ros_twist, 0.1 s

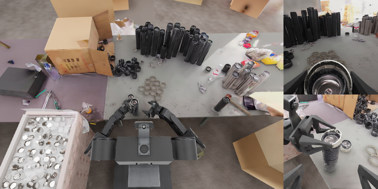R 377 -30 255, 53 76 -38, 82 -57 0, 85. L 444 66 217, 70 -71 0, -71 -70 -9, 65. Camera -153 15 1311, 52 -1 -85, -1 -100 0

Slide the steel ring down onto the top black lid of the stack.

right_twist: {linear: {x: 0.000, y: 0.000, z: 0.000}, angular: {x: 0.00, y: 0.00, z: 0.00}}
right_gripper: {position: 0.086}
left_twist: {linear: {x: 0.003, y: 0.001, z: 0.006}, angular: {x: 0.02, y: 0.02, z: 0.01}}
left_gripper: {position: 0.025}
